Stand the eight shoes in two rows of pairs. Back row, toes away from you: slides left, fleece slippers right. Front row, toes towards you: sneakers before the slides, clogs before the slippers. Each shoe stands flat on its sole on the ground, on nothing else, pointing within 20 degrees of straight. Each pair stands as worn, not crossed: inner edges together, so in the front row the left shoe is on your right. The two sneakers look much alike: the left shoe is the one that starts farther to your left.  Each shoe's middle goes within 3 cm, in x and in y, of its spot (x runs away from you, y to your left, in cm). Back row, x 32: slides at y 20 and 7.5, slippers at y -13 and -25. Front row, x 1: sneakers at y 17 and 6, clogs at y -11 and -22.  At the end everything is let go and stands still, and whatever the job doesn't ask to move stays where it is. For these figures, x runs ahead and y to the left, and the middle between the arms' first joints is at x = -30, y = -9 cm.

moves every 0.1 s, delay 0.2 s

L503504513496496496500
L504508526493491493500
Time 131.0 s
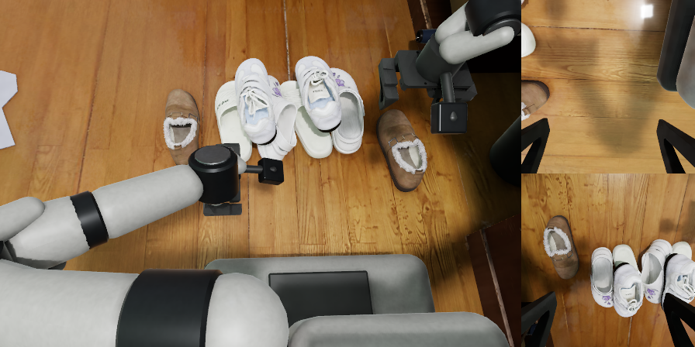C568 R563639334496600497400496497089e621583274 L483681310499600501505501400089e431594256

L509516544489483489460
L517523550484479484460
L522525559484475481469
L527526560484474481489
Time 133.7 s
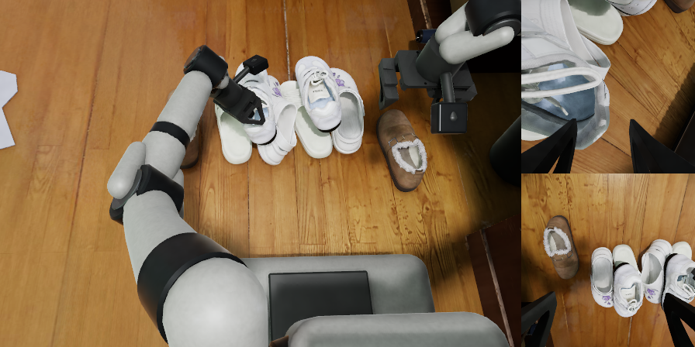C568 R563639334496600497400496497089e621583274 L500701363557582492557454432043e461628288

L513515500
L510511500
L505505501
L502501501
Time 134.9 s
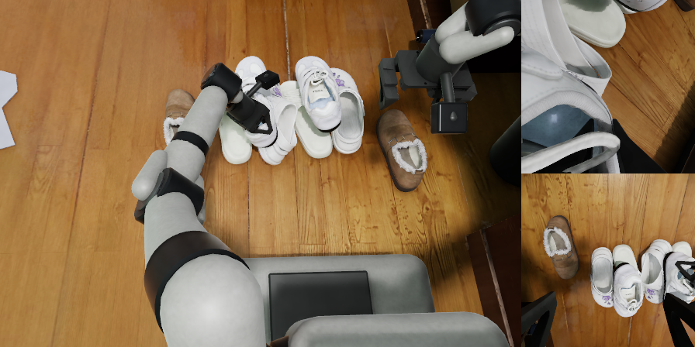C568 R563639334496600497400496497089e621583274 L507711362558581492557453433015e467632288

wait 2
L500488498
L501476496
L499462494501507504490
L496455492502513508490
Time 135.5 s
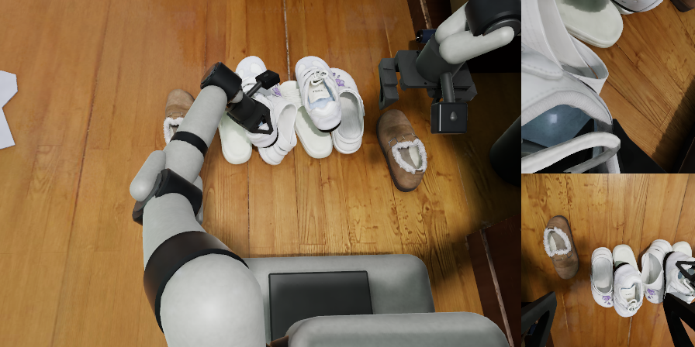C568 R563639334496600497400496497089e621583274 L508707360559580490556451433015e465630288

L490457487502521510490
L484467482503527511490
L475483476503530512490
L469492473504530511490
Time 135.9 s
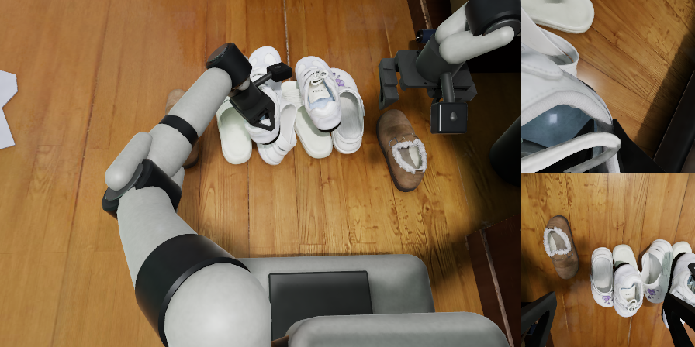C568 R563639334496600497400496497089e621583274 L507694354547586478543457421015e459622287

L466499475504531509490
L465502477504531507490
L466505485505530507490
L467507490505531506490e492481493
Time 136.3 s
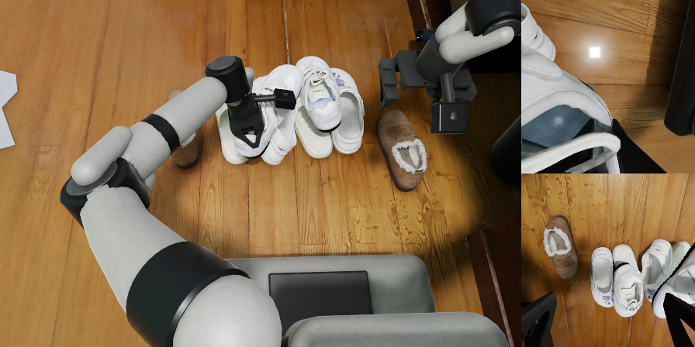C568 R563639334496600497400496497089e621583274 L495694340519592466502465407015e451612284

L470509497505531506490e498484498
L473508505506531505490
L475509513506530505490
L477512512505530505490
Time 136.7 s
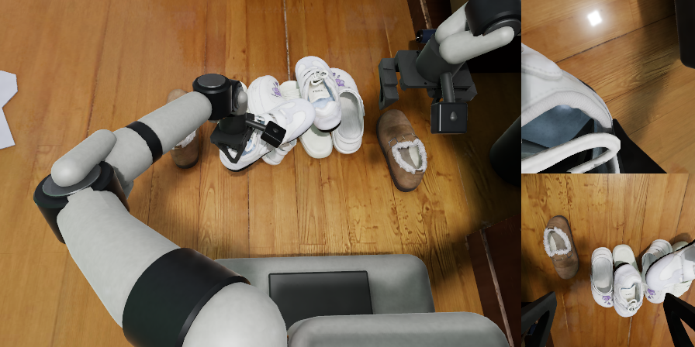C568 R563639334496600497400496497089e621583274 L484698336496594467460468414015e448608281

L480515513505531505490
L488516513504532504490
L494517513504531503490
L497518512503531502490
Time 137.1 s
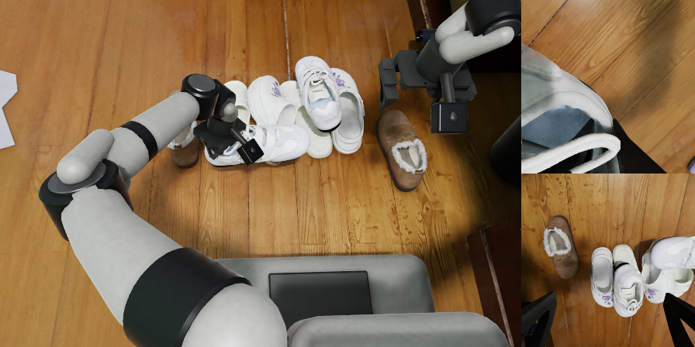C568 R563639334496600497400496497089e621583274 L473704341475595480428468438015e450609283

L499519510502532503490
L501520508502532503490
L509521504501532501490
L511521501500532501490
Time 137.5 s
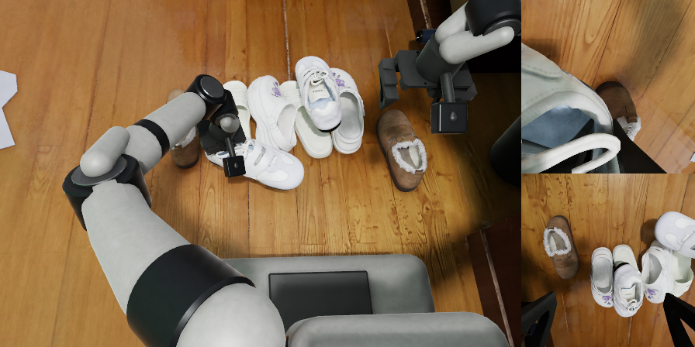C568 R563639334496600497400496497089e621583274 L471709346466594496410466471015e454611285

L513521498499532501490
L515521497498532500490
L518521495497532498490
L520521493496532497490
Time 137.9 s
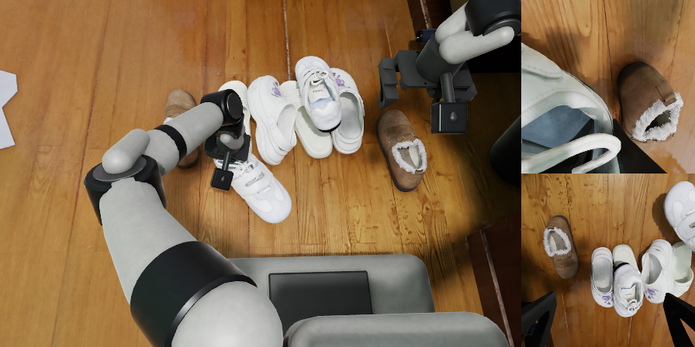C568 R563639334496600497400496497089e621583274 L475719347466593515409464521015e458615287

L519519492497531496490
L519517493497529495490
L515512495498522496490e508496502
L513507497499517496490e509493504
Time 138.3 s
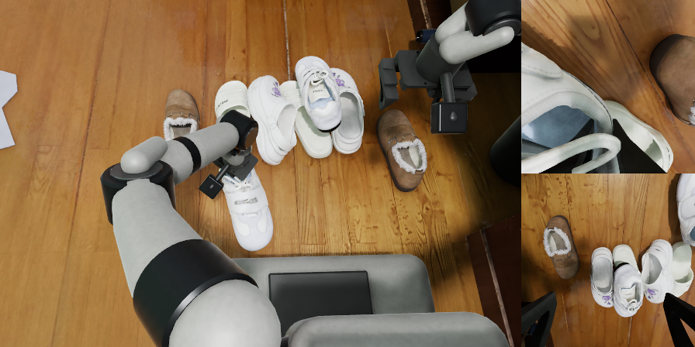C568 R563639334496600497400496497089e621583274 L480727344478595523427469560015e461617287

L508499504500509497490
L501496507
L501496506
L502498502
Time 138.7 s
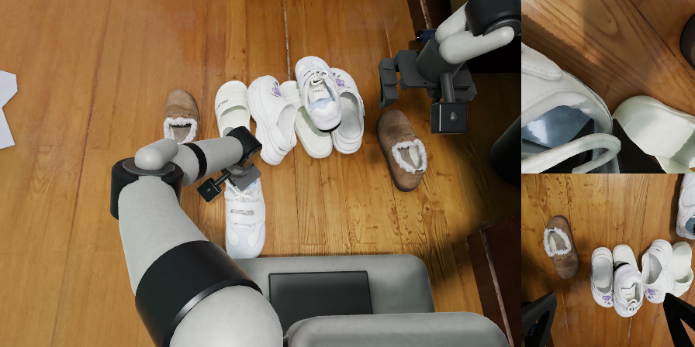C568 R563639334496600497400496497089e621583274 L484730342485596524435472571015e463617288

L502498502
L502498502
L501498502
L500499502
L500500500
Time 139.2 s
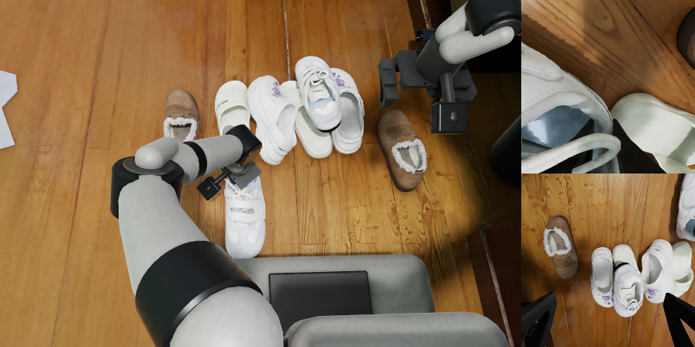C568 R563639334496600497400496497089e621583274 L484730343485596524435472571015e463616288

hold
hold
L499505499502499501490
L499510498503499501490
L499516495503499501490
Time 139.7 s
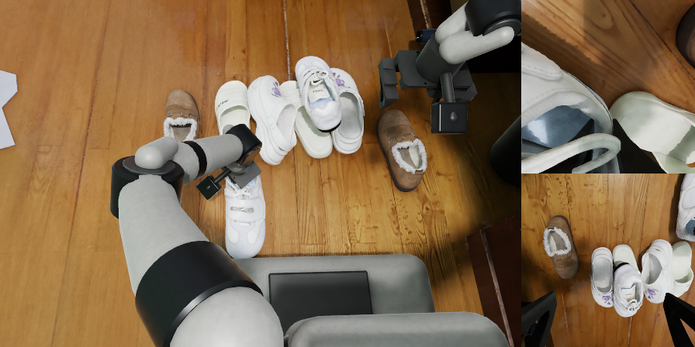C568 R563639334496600497400496497089e621583274 L484729344485596525435471571015e464617288

L500520492502498501490e507509500
L498517493502498502490e509506501
L501511495
L503504501
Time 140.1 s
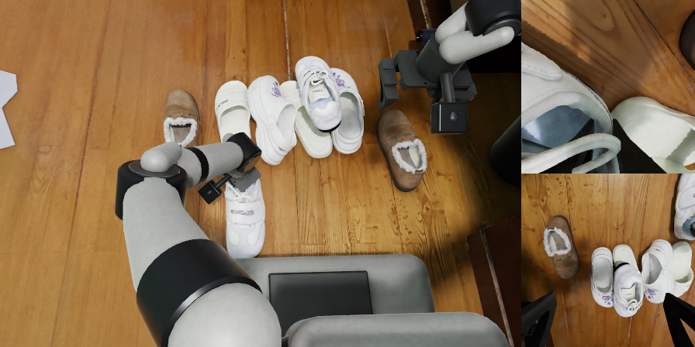C568 R563639334496600497400496497089e621583274 L483736341483594529435467569015e465619288

L502503501
L501502500501499500518
L501502500501499500518
L501502500501499500515
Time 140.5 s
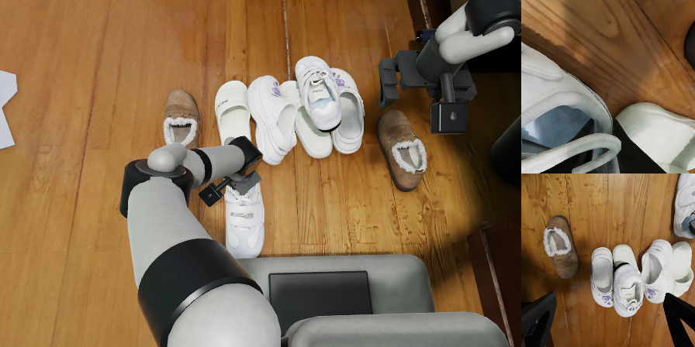C568 R563639334496600497400496497089e621583274 L484736342482594529435467569016e466619288

L501502498
L500502498
L500502498
L500502498
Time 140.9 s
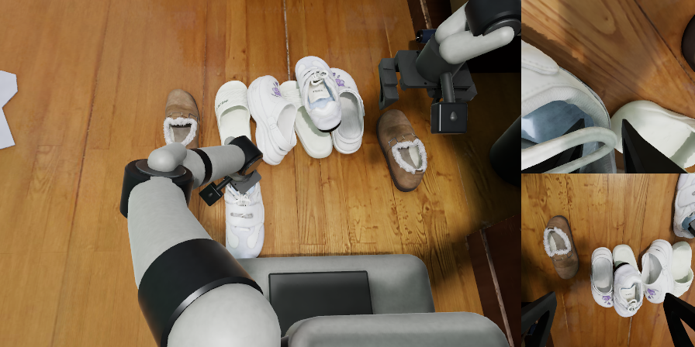C568 R563639334496600497400496497089e621583274 L484735343482594530435466568030e466619288

hold
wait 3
L501487498
L502474497
L508460501504493496500
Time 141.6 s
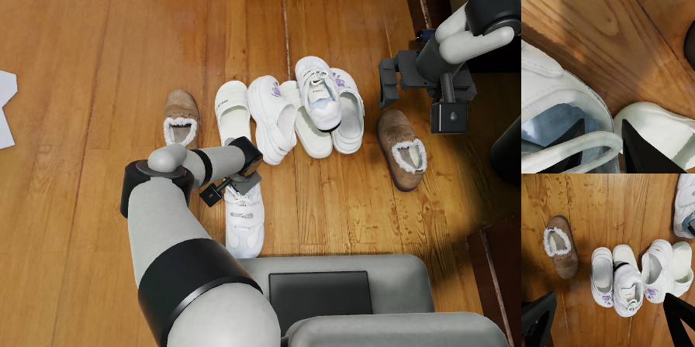C568 R563639334496600497400496497089e621583274 L485736341483594530434466567030e464617288

L510452507509485494500
L527461510509478488540
L542470516508474483540
L553478519504473480540
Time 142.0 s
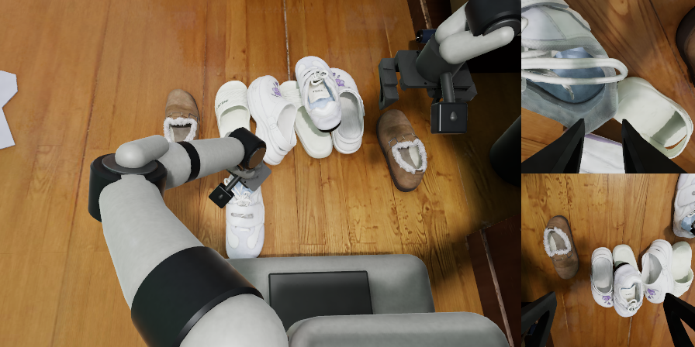C568 R563639334496600497400496497089e621583274 L492720343486593535419469550045e459612286

L559485515500474478525
L563488517497476477513
L564487520496478476500
L562486522494480475500
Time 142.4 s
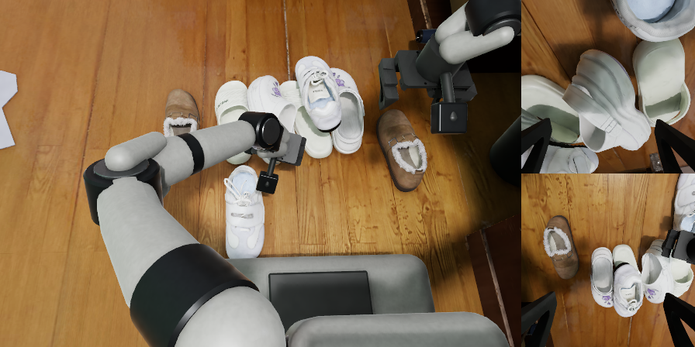C568 R563639334496600497400496497089e621583274 L516710352502593536401497512088e460615287

L555487521492482476500
L544490516493487481500
L536493510494492485500
L519497503497496492500
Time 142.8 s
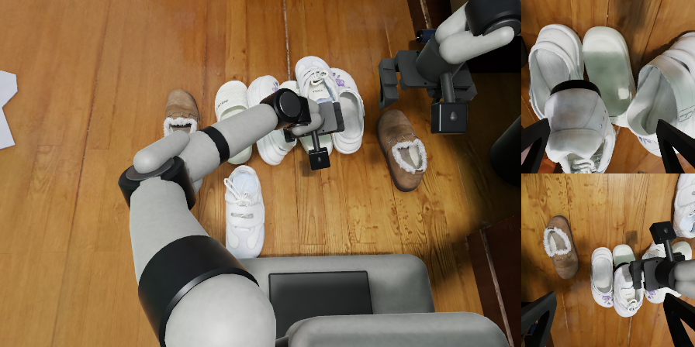C568 R563639334496600497400496497089e621583274 L538703363523592532406529485088e467622290

L507500500499499497500
hold
L501501498
hold
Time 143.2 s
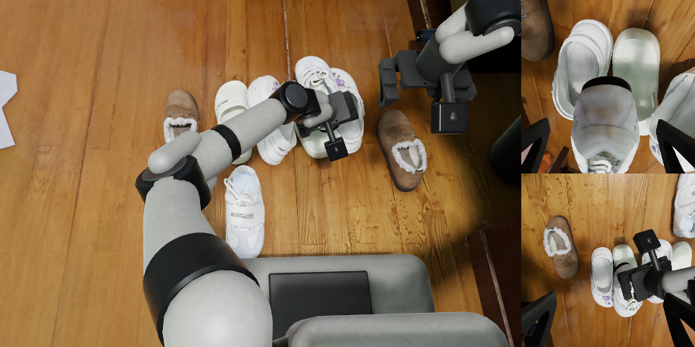C568 R563639334496600497400496497089e621583274 L542703364528591531409535480088e471624291

hold
L501504504
L501509508
L500514511500501500500
L503514513
L505513513
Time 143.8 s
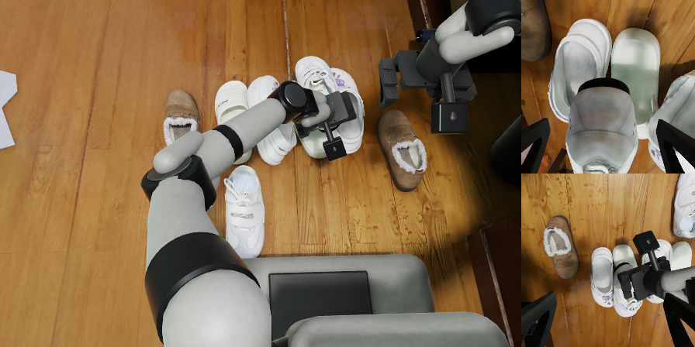C568 R563639334496600497400496497089e621583274 L542706367529591530409536480088e474625292

L507512511
L507510509
L506509508
L505506506
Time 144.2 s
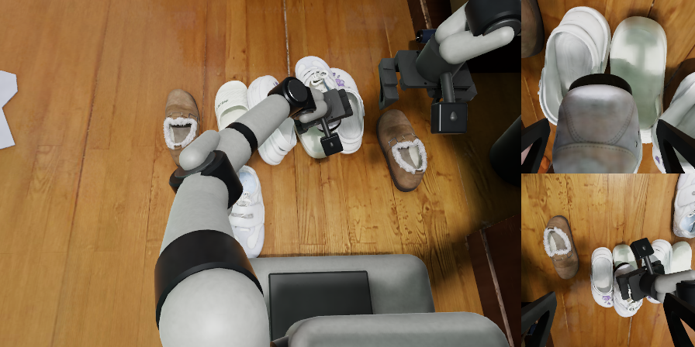C568 R563639334496600497400496497089e621583274 L542711372530591530409536480088e483626294

L505504503
L504502501
L502501500
L500501500500502501460
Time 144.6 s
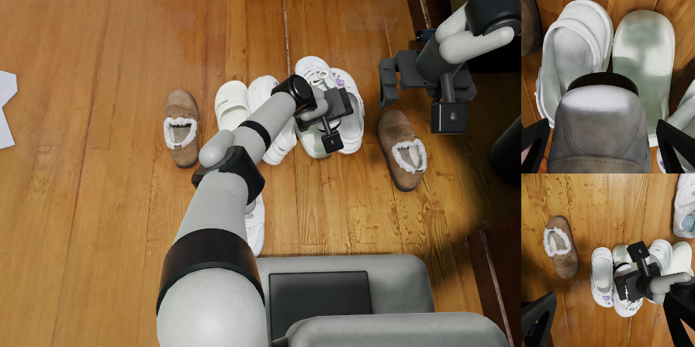C568 R563639334496600497400496497089e621583274 L544713374530591530409537480088e489626295

L499501500500501501460
L500500500500500501460
L499500500500501501460
L499501499500501501460
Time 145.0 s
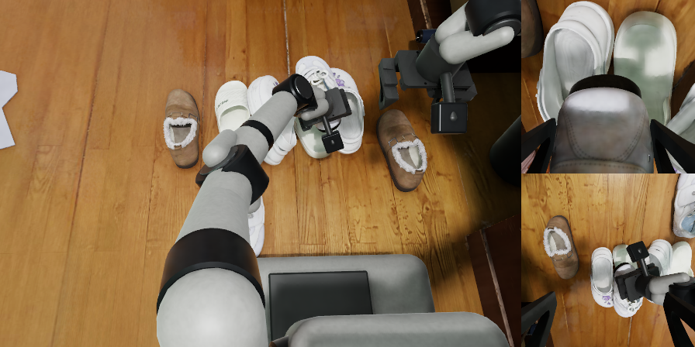C568 R563639334496600497400496497089e621583274 L544713374530591530409537481076e490626295

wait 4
L500496499
L499491499
L499479499
L499469500500499501490
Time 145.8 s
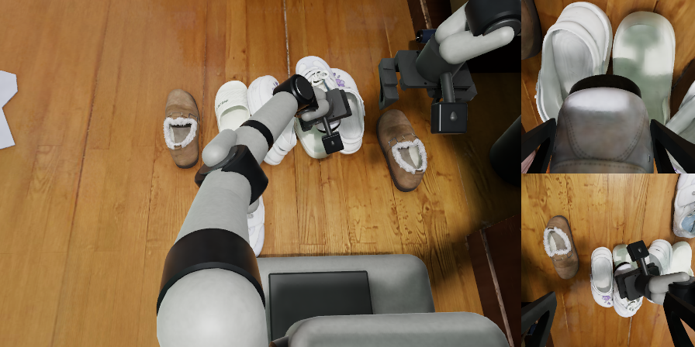C568 R563639334496600497400496497089e621583274 L544713373529591529408536482076e489625295

L498450504498500508490
L497437506496502515490
L502430506495504517490
L507432503495505516490
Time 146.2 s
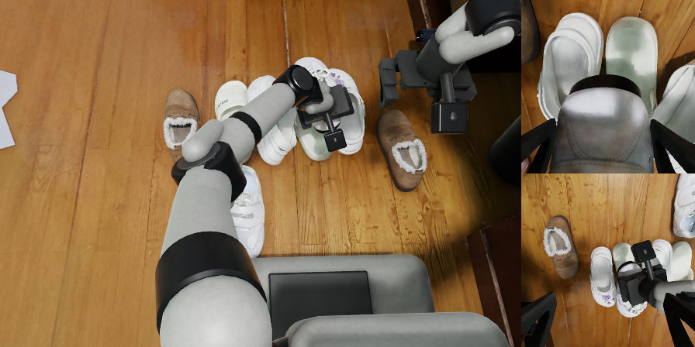C568 R563639334496600497400496497089e621583274 L541703370520595523405525480076e483620296

L508446501496504512490
L506459501498502509490
L502479501499500505490
L502490503
